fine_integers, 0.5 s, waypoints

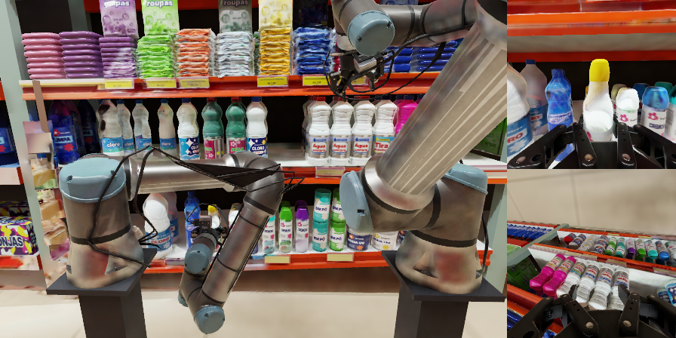R 336 -265 859, 62 -30 -73, 5 94 -34, 76. L 503 213 354, 99 3 -14, 2 -100 -1, 48. Camera -553 -1 866, 97 5 -25, 4 -100 -2
33598,-26527,85944,-912,24303,-4540,7632,50333,21298,35416,-23576,-173,-20398,4845

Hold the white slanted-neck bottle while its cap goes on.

33609,-26525,85956,-913,24306,-4540,7592,58960,21165,29237,-23721,-68,-20135,936
